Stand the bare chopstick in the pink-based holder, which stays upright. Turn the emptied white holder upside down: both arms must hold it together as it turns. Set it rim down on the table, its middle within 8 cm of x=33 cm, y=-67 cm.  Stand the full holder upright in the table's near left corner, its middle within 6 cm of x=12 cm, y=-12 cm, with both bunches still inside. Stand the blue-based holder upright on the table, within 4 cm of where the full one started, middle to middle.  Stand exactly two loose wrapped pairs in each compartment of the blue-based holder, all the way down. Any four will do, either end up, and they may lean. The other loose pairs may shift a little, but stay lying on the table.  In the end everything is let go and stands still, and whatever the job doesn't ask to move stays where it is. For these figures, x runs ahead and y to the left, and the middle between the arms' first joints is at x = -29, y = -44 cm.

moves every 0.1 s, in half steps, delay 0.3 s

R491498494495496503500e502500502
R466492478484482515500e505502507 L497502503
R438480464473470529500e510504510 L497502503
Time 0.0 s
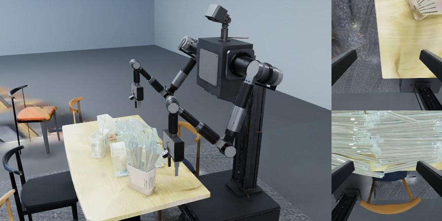C520 R454694786500600497466502594081e507682819 L509695585501600499466501594082e573677602

R422462452466464542500e513504515
R417440449465460550500e514504519
R420424454466464552500e513504517
R428416464470472551500e511502517
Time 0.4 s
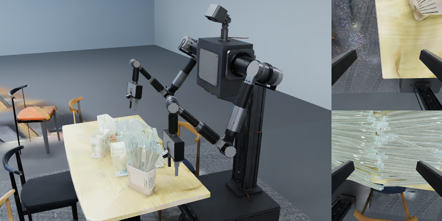C520 R441689778482596477446510583081e509683820 L509695585501600499466501594082e573677602

R448424476478480542500e509502514
R472450490489490524500e504500509
R491482496496496509500e501500504
R498496498
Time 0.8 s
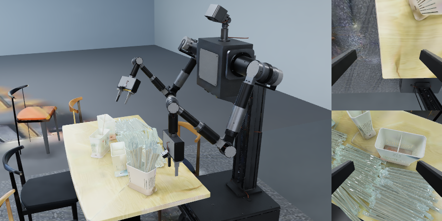C520 R425672770458576451426502567081e511683823 L509695585501600499466501594082e573677602

hold
hold
hold
hold
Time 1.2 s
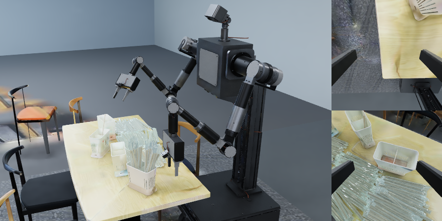C520 R424670770455573449425500566081e512683824 L509695585501600499466501594082e573677602

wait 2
R496502491496504499500e504502491
R483510466486512497500e517508469
R470522432477520495500e533514442
R463532408467526493500e546516420
R466538394463528490500e559514406
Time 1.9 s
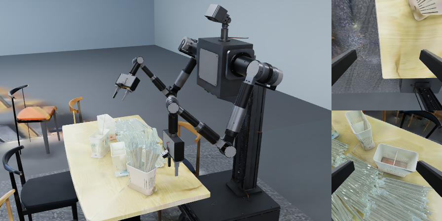C520 R422670767453571447428503569081e514684820 L509695585501600499466501594082e573677602

R473540390464530488500e564508401
R481536391463528490500e566502404
R491534402469524491500e563496416
R499526422477518491500e549492435
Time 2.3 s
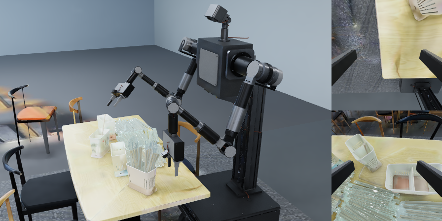C520 R413677746443559442446527580081e524687803 L509695585501600499466501594082e573677602

R502514451487510493500e527494461
R502506482495504497500e512498484
hold
hold
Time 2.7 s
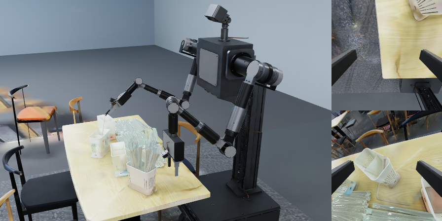C520 R411682730438552441459544580081e534686790 L509695585501600499466501594082e573677602

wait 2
R495504495498502500494
R490510492497504497494
R488512489497502495487
R491506494497500497487e485504521
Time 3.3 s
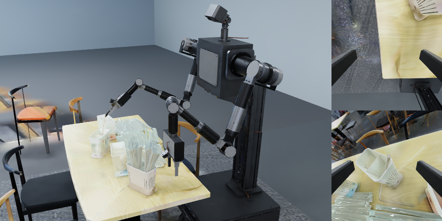C520 R411683729438551441460545580077e535686788 L509695585501600499466501594082e573677602

R493504494498500500487e485506530
R491508496502500500487
R491506494500500500487
R491506494500500500487
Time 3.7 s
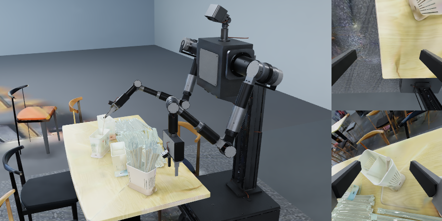C520 R409685728438551440462547580055e533686789 L509695585501600499466501594082e573677602

R495504497500500500487
R497502497500500500487e492504517
R498500500500500500487e492504517
R500500502502500500487
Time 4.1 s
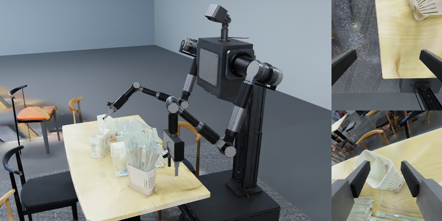C520 R407686727439552440463547580033e532686790 L509695585501600499466501594082e573677602

R498500500500500500488
R498500498500500500490
R500500500500500500493
R500498500500500500495
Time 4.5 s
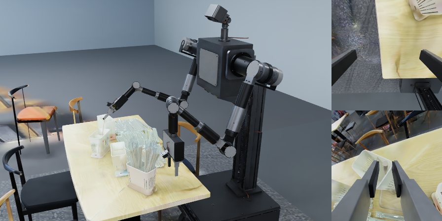C520 R407687726438552441462547580010e531686792 L509695585501600499466501594082e573677602

hold
hold
hold
R501488504500500500504
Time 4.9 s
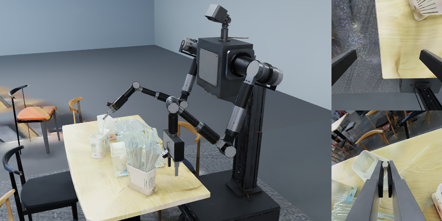C520 R407687726438552441462547580004e530686792 L509695585501600499466501594082e573677602

R501476506
R500474508
R501482506
R500492502
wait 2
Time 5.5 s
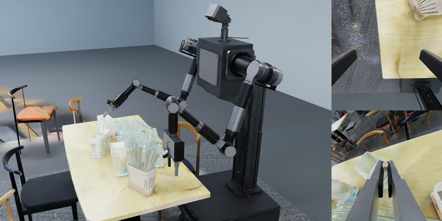C520 R407683727439552440462547580004e529686792 L509695585501600499466501594082e573677602

hold
R497484503498500502500e491502512
R491446512e459502546
R491410525497500503500e423498581
R499398531e409488607
R509414535503500503500e408478613
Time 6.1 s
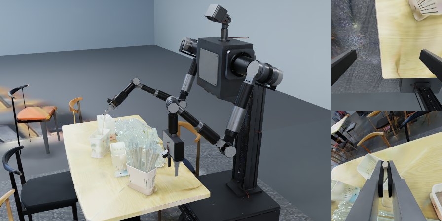C520 R407677728439552440463548579004e524685798 L509695585501600499466501594082e573677602

R513438536506500501500e421472599
R509466526506500499500e451478565
R501488513e480490524
hold
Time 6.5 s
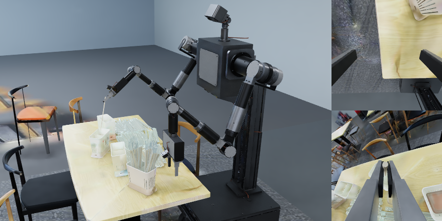C520 R408659735438551440463548579004e509683815 L509695585501600499466501594082e573677602

hold
hold
hold
R492496507502502502500e499500496
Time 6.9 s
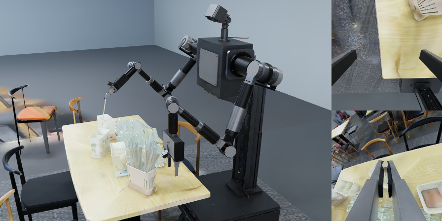C520 R409657736438552441463547580004e503680820 L509695585501600499466501594082e573677602

R469486528507504504500e489494483
R443474557513508505500e474486468
R423462581515512507500e465480455
R417460599518512504500e457472444
R423464610519510498500e449464434
R439472610516508491500e448456429
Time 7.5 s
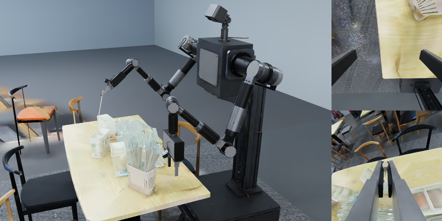C520 R398652748433554450466537586004e499677814 L509695585501600499466501594082e573677602

R457486601513504486500e448450429
R478498581510496482500e451446432
R497510559505490479500e455442435
R508514537499484477500e461444442
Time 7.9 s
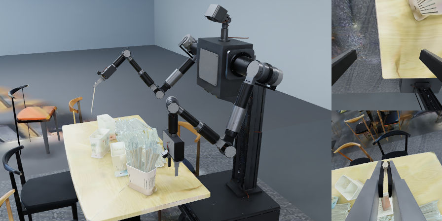C520 R385648773434565462472526593004e489669801 L509695585501600499466501594082e573677602

R519514514494482478500e468446450
R522510501494482482500e476456458
R519508496494484489500e484466472
R511502494495492495500e491480484
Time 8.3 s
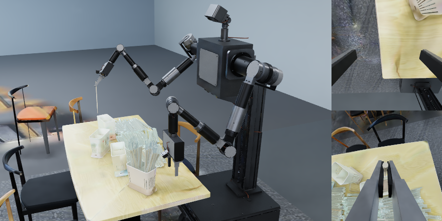C520 R387652782452576457467529590004e481658789 L509695585501600499466501594082e573677602

R505500495e497492493
hold
hold
hold
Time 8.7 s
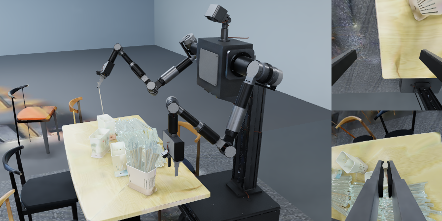C520 R390653781459577451462534586004e478653784 L509695585501600499466501594082e573677602

hold
R499536496e516518503
R504612482e556560504
R515666477e589586507
R524640483e576568508
R517566496e534528505
